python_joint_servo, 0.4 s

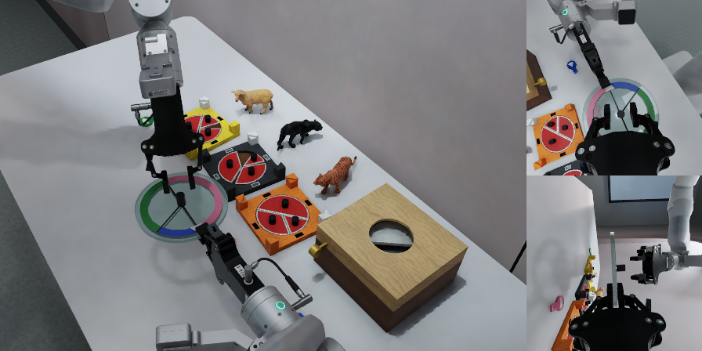R joints 60 44 -97 -64 -61 -49 -61, 416 -79 114, 1 100 0, 0 0 100, 7. L joints -95 30 110 -74 -57 2 -65, 417 -8 164, -27 -65 -71, -92 39 -1, 29. Camera 203 -529 717, 41 58 -70, 82 -57 0
right.servo_j([1.047, 0.772, -1.698, -1.112, -1.071, -0.849, -1.057])
right.gripper.move(0.007)
left.servo_j([-1.658, 0.525, 1.925, -1.284, -0.988, 0.042, -1.128])
left.gripper.move(0.029)

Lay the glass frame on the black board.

right.gripper.move(0.000)
left.servo_j([-1.623, 0.510, 1.938, -1.263, -0.975, 0.017, -1.114])
left.gripper.move(0.030)
